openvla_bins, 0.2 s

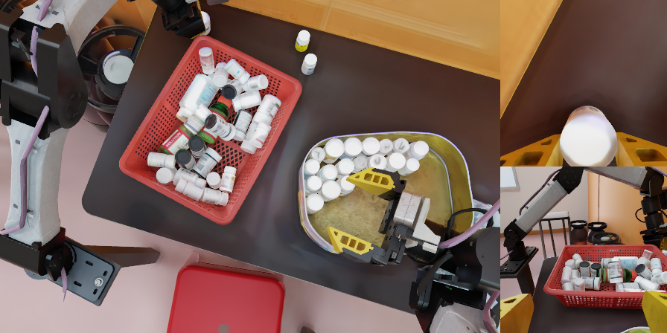R 136 56 572, -92 -39 8, 40 -89 21, 74. L -106 -297 809, 40 12 91, 24 94 -23, 34. Camera 768, 1 -21 -98

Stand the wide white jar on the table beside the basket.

128 128 128 128 128 128 201 128 128 128 128 128 128 72
